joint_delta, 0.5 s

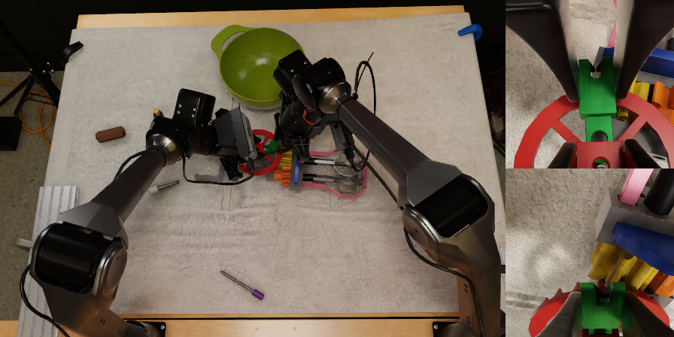R joints 35 122 -103 69 -19 113, 376 21 75, -7 34 -94, -98 -22 0, 21. L joints -16 101 -60 29 38 51, 365 72 73, 15 -69 -70, -98 -22 0, 26. Camera -33 17 968, 37 6 -93, 0 -100 -7

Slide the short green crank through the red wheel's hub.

R517503494491501518479 L500500500500500500474
